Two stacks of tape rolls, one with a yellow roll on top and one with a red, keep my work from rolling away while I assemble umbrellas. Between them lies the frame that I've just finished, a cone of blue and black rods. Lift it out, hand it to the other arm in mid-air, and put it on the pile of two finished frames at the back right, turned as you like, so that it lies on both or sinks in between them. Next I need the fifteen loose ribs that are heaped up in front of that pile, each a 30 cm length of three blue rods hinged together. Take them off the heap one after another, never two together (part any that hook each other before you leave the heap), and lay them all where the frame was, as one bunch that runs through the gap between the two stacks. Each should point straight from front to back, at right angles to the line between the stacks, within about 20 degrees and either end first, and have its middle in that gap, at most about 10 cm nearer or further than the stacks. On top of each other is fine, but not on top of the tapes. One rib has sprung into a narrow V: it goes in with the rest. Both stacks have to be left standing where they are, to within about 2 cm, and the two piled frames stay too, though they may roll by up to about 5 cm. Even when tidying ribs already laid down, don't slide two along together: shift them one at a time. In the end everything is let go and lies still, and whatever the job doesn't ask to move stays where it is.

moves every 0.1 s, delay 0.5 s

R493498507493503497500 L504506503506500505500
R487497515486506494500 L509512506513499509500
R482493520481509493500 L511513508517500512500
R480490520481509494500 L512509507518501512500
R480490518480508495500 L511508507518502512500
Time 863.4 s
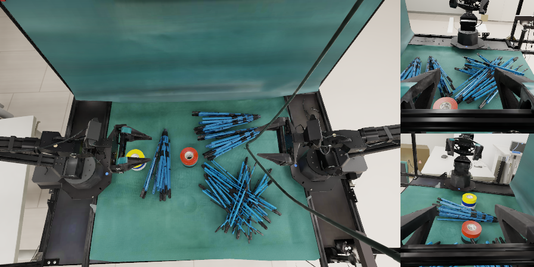C564 R542670327400501498498485599070 L460671322600507504504494400070

R480490517480508495500 L511507508518502511500
R481489516480507496500 L510507508517503511500
R481489515480507496500 L510507509516503512500
R481489514480507497500 L509507509516504512500
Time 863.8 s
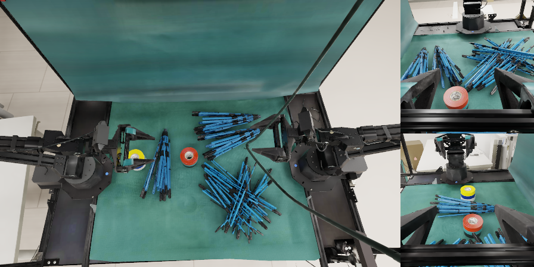C564 R537672333401511506506504600070 L463679324597522506503511401070

R481489514480506497500 L508507509515505512500
R481488513480506498500 L507507509513505512500
R480488512479505499500 L507507508512505512500
R480486511480505499500 L506507508512506512500
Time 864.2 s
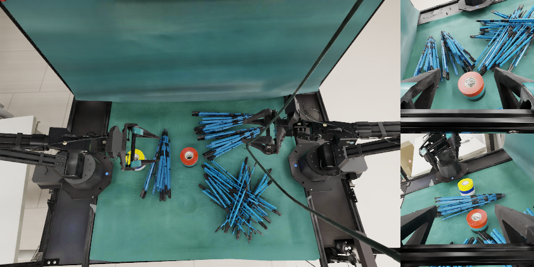C564 R531671338403522511518528594070 L466685327592538509496532405070

R480486511480505500500 L506507508513507512500
R480485510480504500500 L505507509512508512500
R480484509480504501500 L504506508512508512500
R480483509480504501500 L503506508511508512500
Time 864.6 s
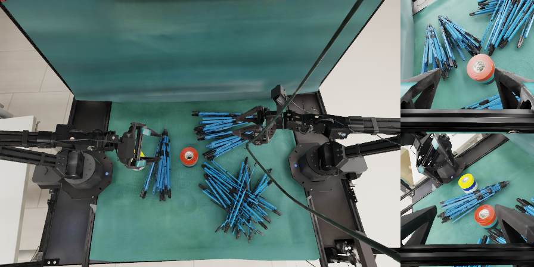C564 R525671343406532513528550582070 L468692330584553511482546413070

R480483508481503502500 L503506508510509512500
R480482509481503502500 L502506508510510513500
R480481509480503503500 L502506509509509513500
R480479510481502504500 L502505508508510512500
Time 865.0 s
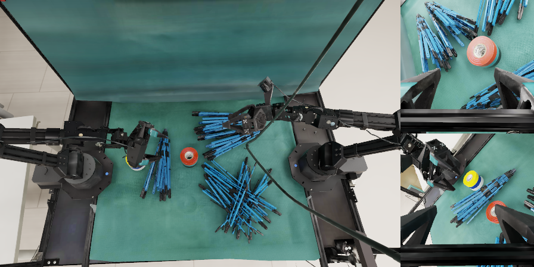C564 R518670346408539509535568564070 L468698333574567512463554424070

R480478509481501504500 L502505508508511512500
R480477510481501504500 L500505508508511512500
R480476509481501505500 L500504508507512512500
R481474510482501506500 L499504508506513512500
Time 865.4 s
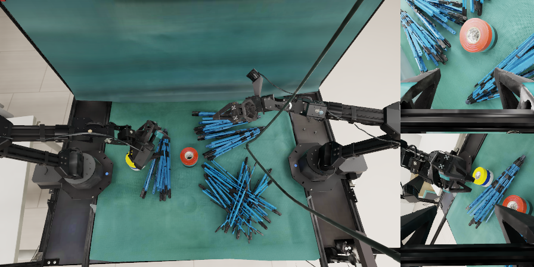C564 R510668349409542504540582542070 L467704335561578511444553436070

R481473510482500506500 L498504508505512512500
R488477507489499505500 L498503507504512512500
R496481502497499504500 L498503507504513512500
R500484498501499504500 L498503507503513512500
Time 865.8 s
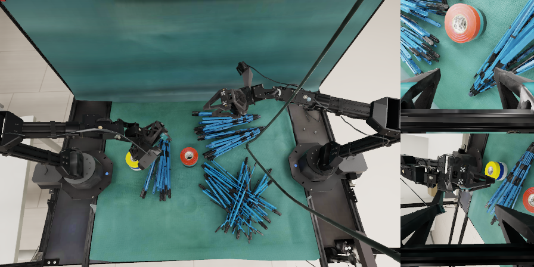C564 R502665353409540495539591515070 L465710338545589510424545453070

R500485497502499504500 L497502507503513512500
R500485497502499503500 L496502507502514512500
R501486497503499503500 L496501507501514511500
R501489497502499502500 L499498505500508506500
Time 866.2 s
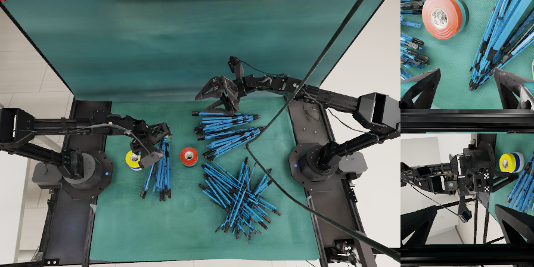C564 R498662356408538491538592502070 L463714340532594508412533467070

R501491497 L499497504500507505500
R501493498 L499497503500509506500
R501495498 L498497503499509507500
R501497498 L498497504499509507500
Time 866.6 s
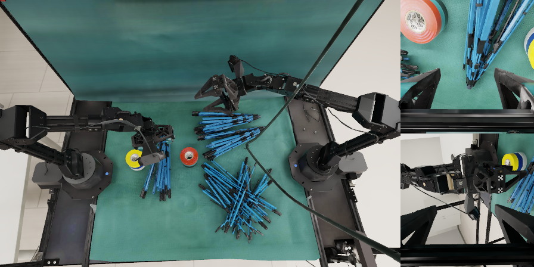C564 R498661356408537491537593502070 L460717342516599505403517484070

R500499499 L498497504499510507500
L498497504499510506500
L499495503499506503500
L501493502
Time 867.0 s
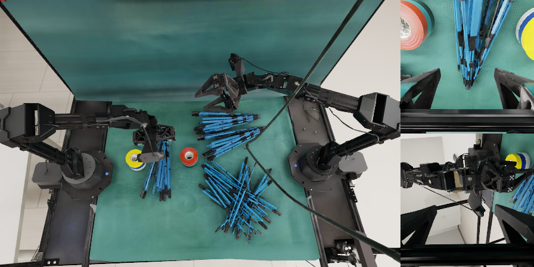C564 R498659356407536491536593503070 L459719343507600502400507494070

L502493501
L503493499
L503492500
L503492500
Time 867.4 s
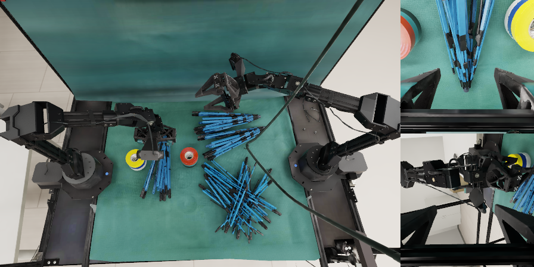C564 R498658356407535490535593504070 L457721345498600499400498505070

L502493500
L502494499
L501495500
L501497500
hold
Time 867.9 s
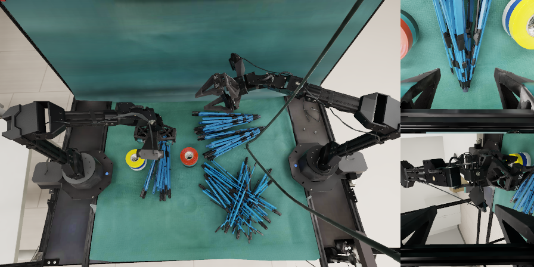C564 R498658355407535490535594504070 L457720345498600499400498505070

hold
hold
L502512509496500500500
L505524517493500500500
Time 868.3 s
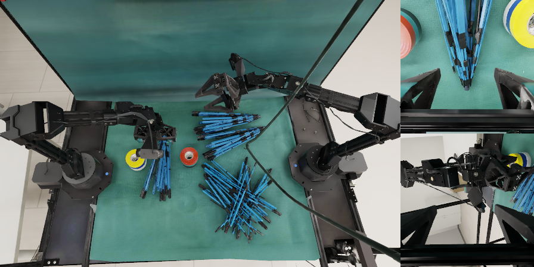C564 R498658355407535490535594503070 L457719345499600499400499505070

L505527520492499501500
L503532514494499502500
L502534506495499502500
L501533503496499501500
L497524500497500502500
L494522498498500502500
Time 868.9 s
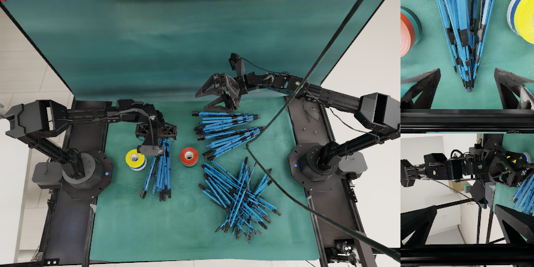C564 R498658355407535490535594503070 L458724349500600493400501506070

L494522497
L494523496499499503500
L493521495499500503500
L492518495499500503500
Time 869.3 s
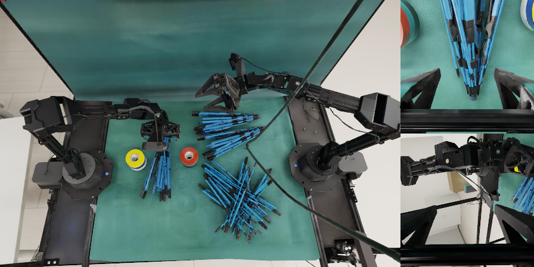C564 R498658355407535490535594503070 L460732352501599490400502506070

L493517495499499503500
L493516495499500503500
L493516494498500503500
L493515494498500503500
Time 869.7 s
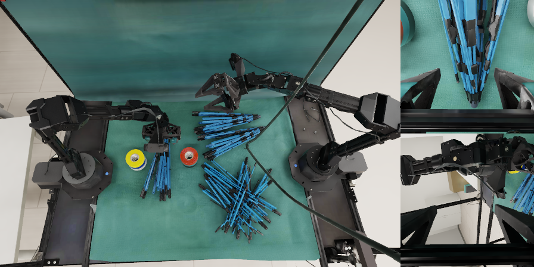C564 R498658355407535490535594503070 L460737352501599490400502506070

L492512494499500503500
L492509495
L493508495
L493508494499501503500
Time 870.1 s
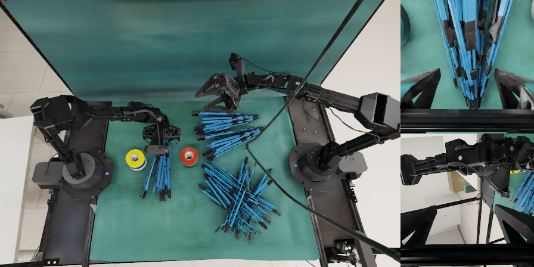C564 R498658355407535490535594503070 L460740352501599490400502505070

L493508494499501503500
L493508494499500503500
L494506496
L497503498
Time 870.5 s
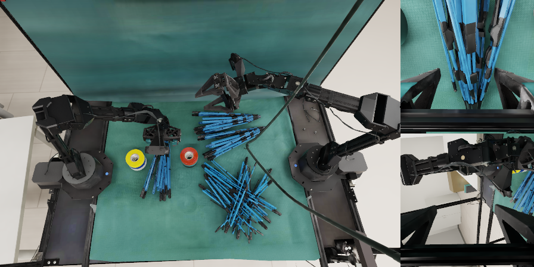C564 R498658355407535490535594503070 L460741352501599490400502505070

L498501499
hold
L499500500500500500460
L500500500500500500460
L500500500500500500460
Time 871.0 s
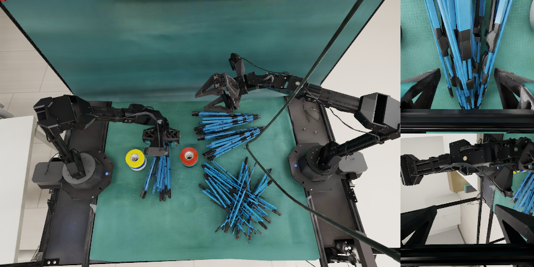C564 R498658355407535490535594503070 L459743351499599489400500506070

L500500500500500500460
L500500500500500500460
L500484500
L499468500
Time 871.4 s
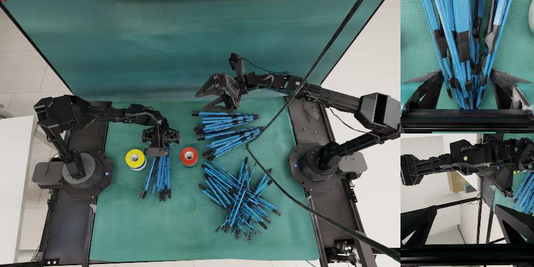C564 R498658355407535490535594503070 L458743350499599489400500505059

L501453501500500498490
L506445503500499495490
L507438504501497489490
L507432504501495483490
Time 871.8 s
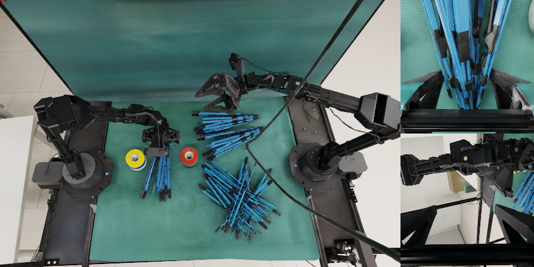C564 R498658355407535490535594503070 L458742350498599488400498505059

L510431504501494478490
L512434504501494476490
L516441502501495476490
L519447501502495476490
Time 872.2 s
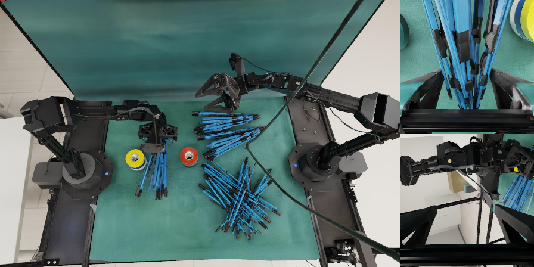C564 R498658355407535490535594503070 L457727349500599487400500506059

L522453500502494476490
L523456499502494476490
L523459499502495477490
L523463498502495477490
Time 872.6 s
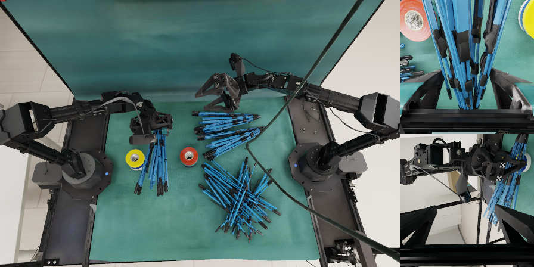C564 R498658355407535490535594503070 L460707349524596489403524499059

L524464497502495477490
L525463495502495476490
L524463494502496477490
L523462495502496477490
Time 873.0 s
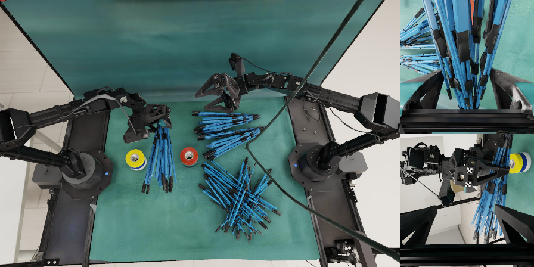C564 R498658355407535490535594503070 L467693349549587495413549495059

L523462495502496477490
L523462496503496477490
L523461496503496476490
L523462496503496476490
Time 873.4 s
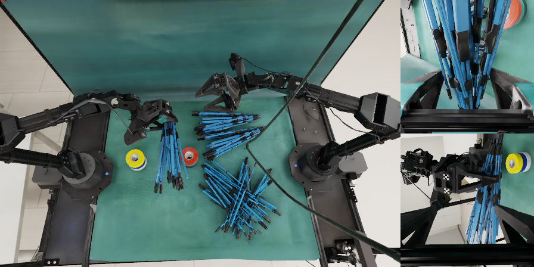C564 R498658355407535490535594503070 L475683348570571502429570493059

L515472499501496484490
L507483501499497492490
L502490502499498496490
L501492502499498497490
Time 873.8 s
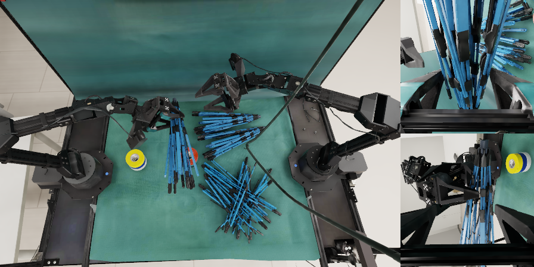C564 R498658355407535490535594503070 L484672346586551508449586496059

L501492502499499497490
L501492502
L501494501
L501494502
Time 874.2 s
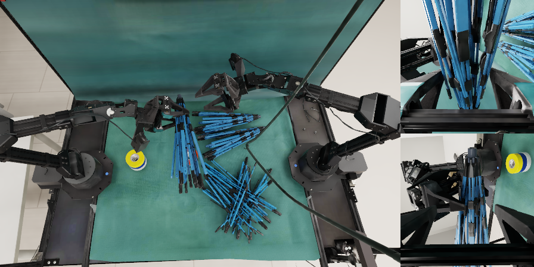C564 R498658355407535490535594503070 L487667345591541510460591497059

L501496502
L500496501
L501496501
L501497501
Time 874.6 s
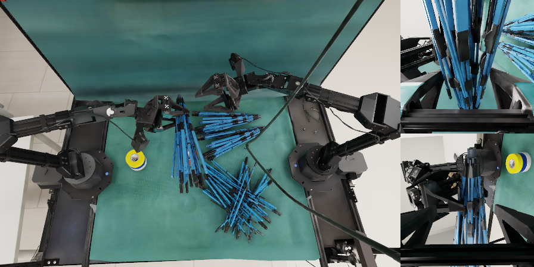C564 R498658355407535490535594503070 L488667345591539510461592496059

L501498501
hold
hold
hold
